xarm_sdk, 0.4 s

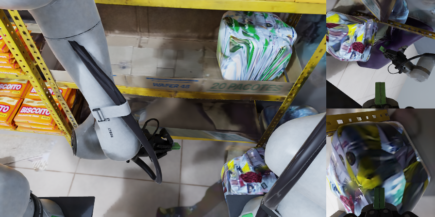R 275 -609 221, 24 60 -76, -42 -64 -64, 1. L 258 -74 482, 23 -82 -53, 43 -40 81, 0. Camera -113 -15 1230, 58 -2 -82, -2 -100 1
right.set_servo_cartesian([274.5, -609.0, 220.9, -140.0, 5.5, -28.4])
right.set_gripper_position(6)
left.set_servo_cartesian([258.1, -74.2, 481.9, 123.2, 15.2, 25.1])
left.set_gripper_position(0)

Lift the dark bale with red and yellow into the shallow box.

right.set_servo_cartesian([271.9, -596.9, 169.2, -141.3, 4.3, -27.7])
right.set_gripper_position(4)
left.set_servo_cartesian([255.2, -69.5, 474.6, 123.9, 15.3, 25.0])
left.set_gripper_position(4)
